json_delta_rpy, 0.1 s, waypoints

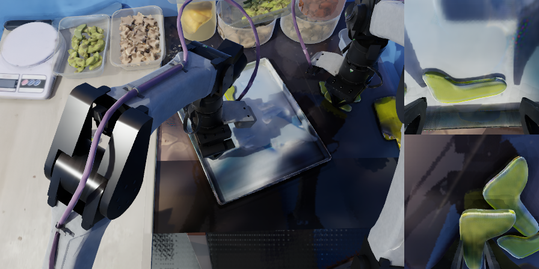R 386 -346 11, -4 1 -100, 62 -79 -3, 17. L 340 -35 12, -3 3 -100, -98 -19 2, 80. Camera -3 -3 688, 47 -3 -88, -15 -99 -5

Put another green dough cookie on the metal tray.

{"right": {"position": {"x": 14.1, "y": 19.9, "z": 38.3}, "rotation": {"roll": -0.4, "pitch": -1.7, "yaw": 0.3}, "grip": 0.03}, "left": {"position": {"x": 9.8, "y": 30.9, "z": 50.9}, "rotation": {"roll": -1.0, "pitch": -1.2, "yaw": -2.1}, "grip": 0.85}}
